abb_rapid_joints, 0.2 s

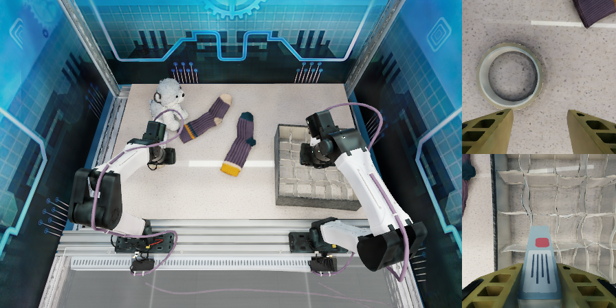R joints 16 66 69 -73 8 20, 229 -263 216, 34 -4 -94, -9 -100 1, 28. L joints -10 85 47 -30 -6 -10, 315 270 70, 38 4 -92, 4 -100 -3, 49. Camera -174 3 956, 50 0 -87, 0 -100 0
T_ROB_R: MoveAbsJ [15.6,66.0,68.5,-73.4,8.3,19.7], vmax, fine, tool0;
T_ROB_R: g_MoveTo 27.8;
T_ROB_L: MoveAbsJ [-9.9,84.7,47.1,-30.0,-5.6,-10.0], vmax, fine, tool0;
T_ROB_L: g_MoveTo 49.5;

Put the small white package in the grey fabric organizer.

T_ROB_R: g_MoveTo 0.0;
T_ROB_L: MoveAbsJ [-10.1,84.2,47.9,-29.6,-4.5,-11.3], vmax, fine, tool0;
T_ROB_L: g_MoveTo 49.8;
